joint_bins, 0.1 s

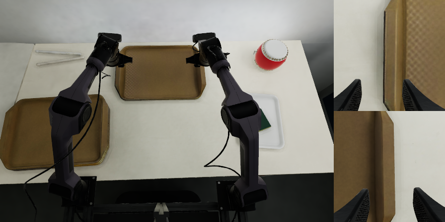R joints 9 135 -122 -11 62 15, 540 -183 135, 37 -10 -92, 7 -99 14, 46. L joints -18 129 -116 14 65 -21, 517 217 132, 32 14 -94, 7 -99 -13, 45. Camera -12 -13 942, 36 -1 -93, 3 -100 2

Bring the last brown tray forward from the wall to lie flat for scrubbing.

128 128 128 128 128 128 118 128 129 127 128 128 128 118
